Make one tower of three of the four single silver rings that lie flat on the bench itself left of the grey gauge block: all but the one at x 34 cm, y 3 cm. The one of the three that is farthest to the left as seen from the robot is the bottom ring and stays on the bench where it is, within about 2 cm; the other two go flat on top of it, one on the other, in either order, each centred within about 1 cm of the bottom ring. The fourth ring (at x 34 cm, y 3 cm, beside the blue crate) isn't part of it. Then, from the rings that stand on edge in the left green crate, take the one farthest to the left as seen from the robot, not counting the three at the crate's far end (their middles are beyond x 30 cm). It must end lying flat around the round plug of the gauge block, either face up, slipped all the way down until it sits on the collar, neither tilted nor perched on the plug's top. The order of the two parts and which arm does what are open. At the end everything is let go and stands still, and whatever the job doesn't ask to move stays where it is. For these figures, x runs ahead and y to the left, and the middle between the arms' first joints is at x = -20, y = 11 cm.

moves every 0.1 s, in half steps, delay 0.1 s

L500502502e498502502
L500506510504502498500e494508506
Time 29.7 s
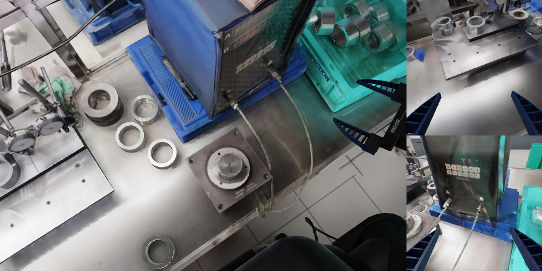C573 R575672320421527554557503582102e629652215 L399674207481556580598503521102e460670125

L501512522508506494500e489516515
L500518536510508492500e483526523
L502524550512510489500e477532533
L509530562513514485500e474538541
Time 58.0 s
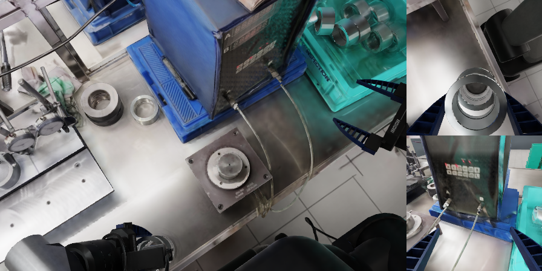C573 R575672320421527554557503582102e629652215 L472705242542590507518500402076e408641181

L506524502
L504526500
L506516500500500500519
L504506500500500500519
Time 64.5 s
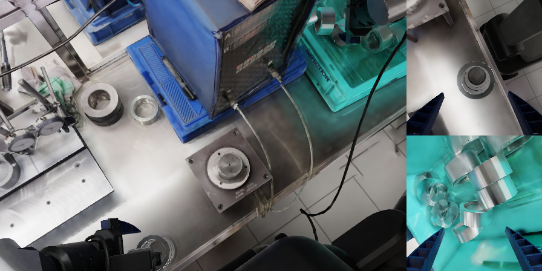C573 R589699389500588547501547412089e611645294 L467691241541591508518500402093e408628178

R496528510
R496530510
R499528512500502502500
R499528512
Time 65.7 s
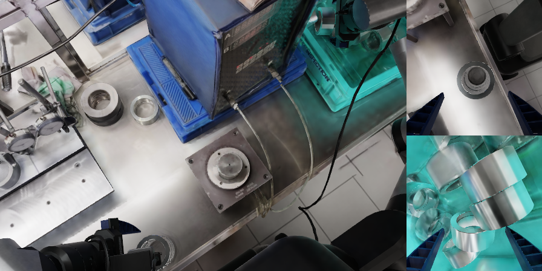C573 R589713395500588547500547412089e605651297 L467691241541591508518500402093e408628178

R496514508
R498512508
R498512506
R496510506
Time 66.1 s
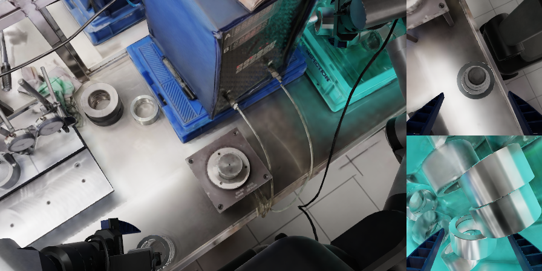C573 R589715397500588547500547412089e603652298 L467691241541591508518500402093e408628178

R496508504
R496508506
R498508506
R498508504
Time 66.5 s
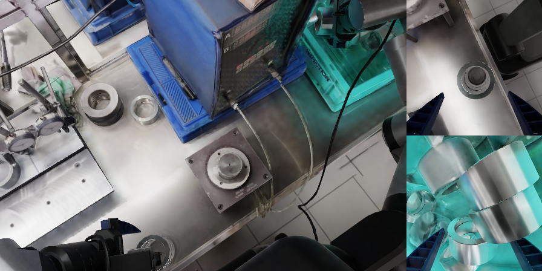C573 R589717397500588547500547412089e601652299 L467691241541591508518500402093e408628178

R498508504
R496508504
R496508506
R496508506
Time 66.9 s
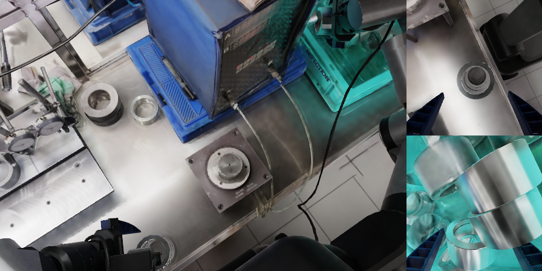C573 R589718398500588547500547412089e600652299 L467691241541591508518500402093e408628178

R498508504
R498508504
R498508506
R496506504
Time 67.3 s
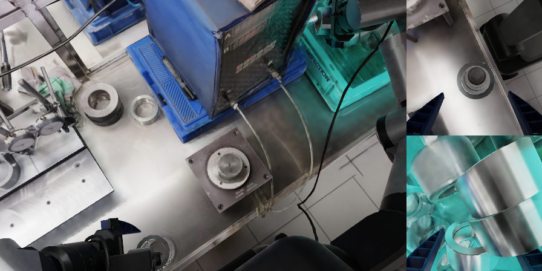C573 R589720399500588547500547412089e599653300 L467691241541591508518500402093e408628178

R496504502500500500466
R496502502500500500466
R496502500498500500479
R496502500498500500480
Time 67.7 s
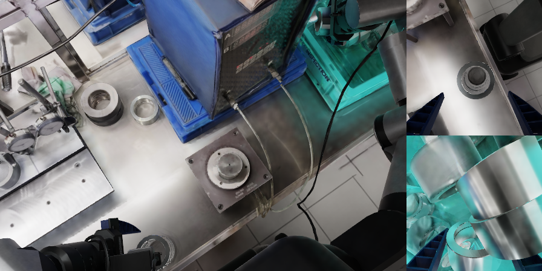C573 R589720399500588547500547412076e598652300 L467691241541591508518500402093e408628178

R496502500500500500480
R498502498500500500480
R498502498
hold
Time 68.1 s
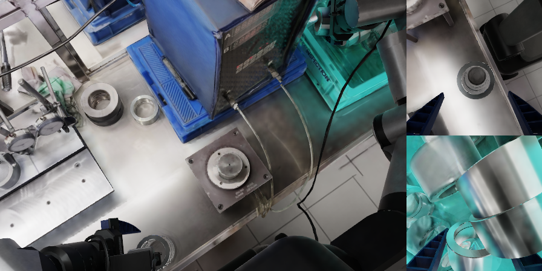C573 R589720399500588547500547412076e598652300 L467691241541591508518500402093e408628178

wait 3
R496486496500508500490
R494468494500518500490
R496446494502526498490
R500430500504530498490
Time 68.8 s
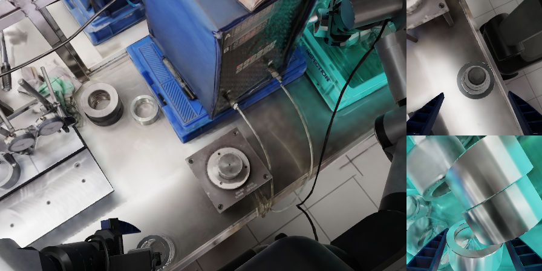C573 R588716397506589544488545411076e599651300 L467691241541591508518500402093e408628178

R504406496504516500490
R508384492
R519380487510496500490
R523398479512494497490
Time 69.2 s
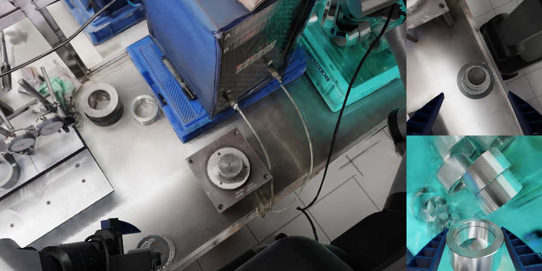C573 R589698393508589545482546413076e605646298 L467691241541591508518500402093e408628178

R521432481520484493490
R516454489528476493490
R513470485530474493490
R515472483532474493490
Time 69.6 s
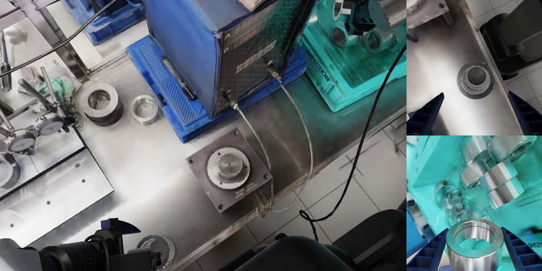C573 R592689389504581559496559419076e618644288 L467691241541591508518500402093e408628178

R513470483532474493490
R513474481530474493490
R511472481530474493490
R513470481532474495490
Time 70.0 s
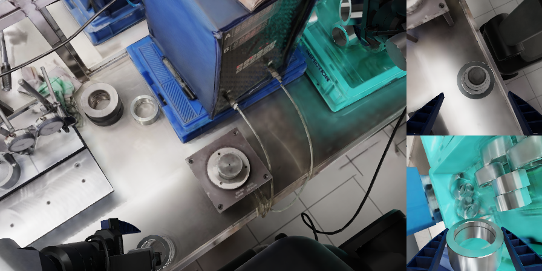C573 R594685385495567574515574434076e627650274 L467691241541591508518500402093e408628178

R513470481532474495490
R513472481532476495490
R511472481532476495490
R513470481530474495490
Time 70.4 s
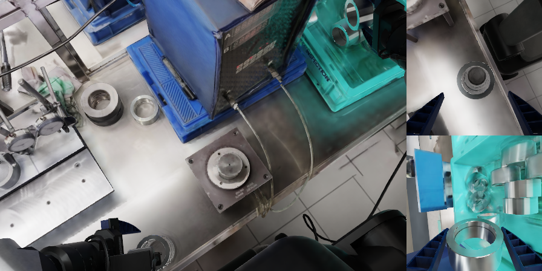C573 R596681381482551584529584455076e631655259 L467691241541591508518500402093e408628178

R515470481530474495490
R519470481532478495490
R521474481530478497490
R519472481530478497490
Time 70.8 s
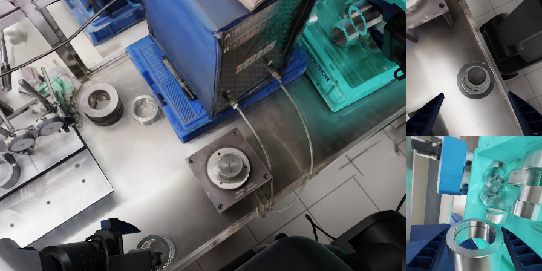C573 R596677376466535587540589479076e632659249 L467691241541591508518500402093e408628178

R521468483532476495490
R519466483534476496490
R515462485534476498490
R515464487530478501490
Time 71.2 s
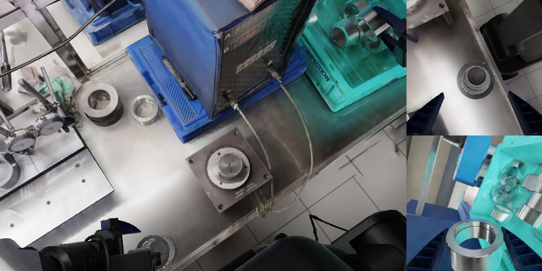C573 R599674371451520585546588506076e627667247 L467691241541591508518500402093e408628178

R512470491524484501490
R512474495518488501490
R506482500510494502490
R504484506506500502490
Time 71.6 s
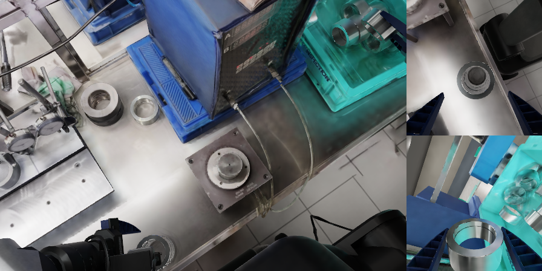C573 R601672368442511581546587521076e623672249 L467691241541591508518500402093e408628178

R500484504
R500486504
R500486504
R500488504
R500488504
R500488504
R502490506502502500490e502498502
R511500512500506492490e506492500
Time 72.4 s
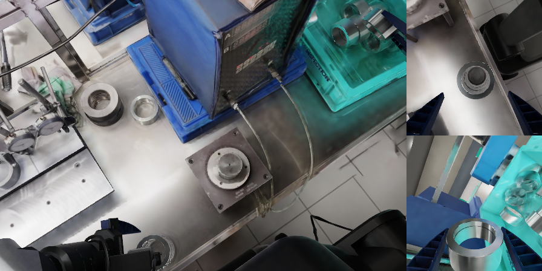C573 R601671369443510581546586521076e624672250 L467691241541591508518500402093e408628178

R521516515495510482490e514482497
R533528519491514472490e522472493
R543530520492518464490e526464491
R549526522496518458490e530456489
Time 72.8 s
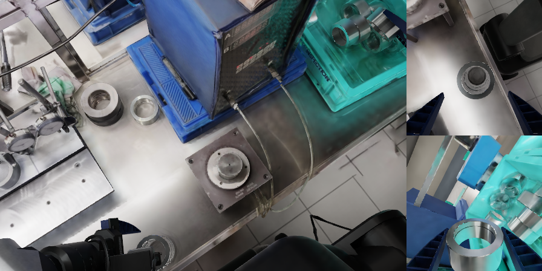C573 R608677372455524586562577511076e627667248 L467691241541591508518500402093e408628178

R549520520498518454490e532448489
R545510520502516450490e532442489
R531496517510510448490e530438489
R513486513516502447490e528434491
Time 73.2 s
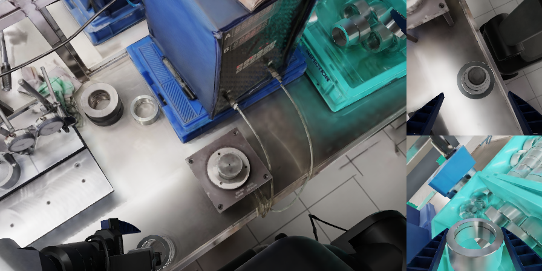C573 R618680377476535591586551503076e633657246 L467691241541591508518500402093e408628178

R484480509518494449490e524430495
R454478500520484453490e520430499
R419482488520472459490e516432501
R397496473519464467490e512434503
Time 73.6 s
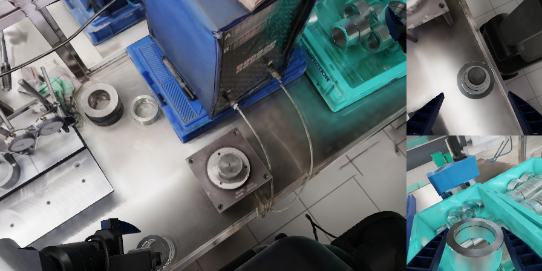C573 R611676377478528593597519516076e637644245 L467691241541591508518500402093e408628178

R380510457515458473490e508436508
R371522440509452480490e504442510
R370530424503452486490e503444512
R382536415498454492490e501452514
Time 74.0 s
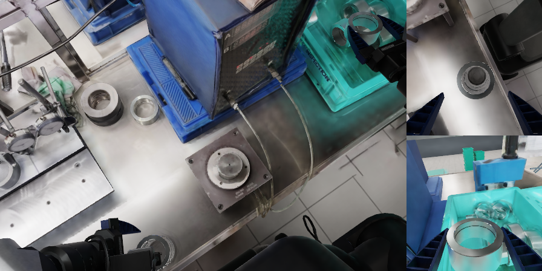C573 R586679366454526585588503547076e638633247 L467691241541591508518500402093e408628178

R398536415496460496490e499462512
R418532422496466496490e498470510
R439524437494474498490e498478508
R464512460496484500490e498488504
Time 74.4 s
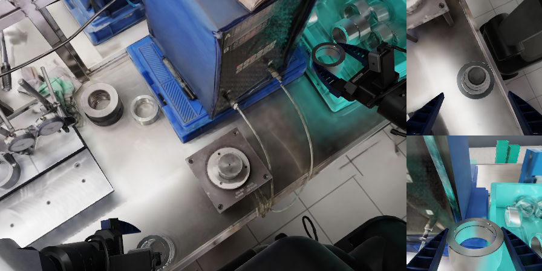C573 R569686350436530570574503567076e638626249 L467691241541591508518500402093e408628178

R485502485500494502490e500496502
R496498496
R496498498
R496496500
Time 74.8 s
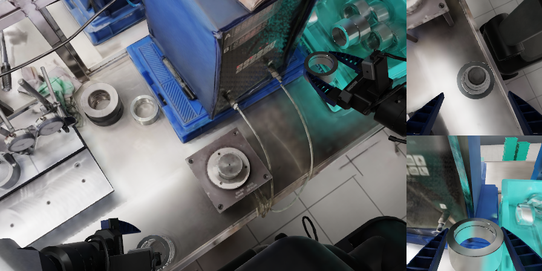C573 R567686348434530569573504568076e638625249 L467691241541591508518500402093e408628178

R496496500
R496494500
R496494500
R498494500
R498494502
R498494502
R498494502
R496494502
R490488498504496502490e500498502
R471474485508486504490e500498502
R448460462512472507490e500500502
R431452439517462511490e500500500
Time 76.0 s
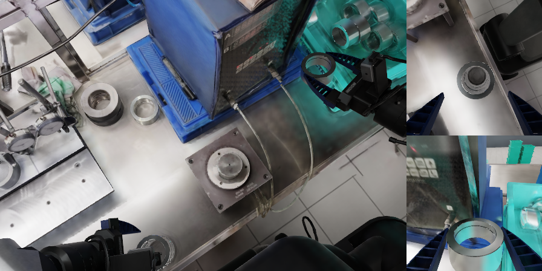C573 R562683344427526563566502575076e638625249 L467691241541591508518500402093e408628178

R426456417515454511490e500502500
R429468395508448510490e500502500
R443480386506448506490e500502500
R459492390502454502490e500502500
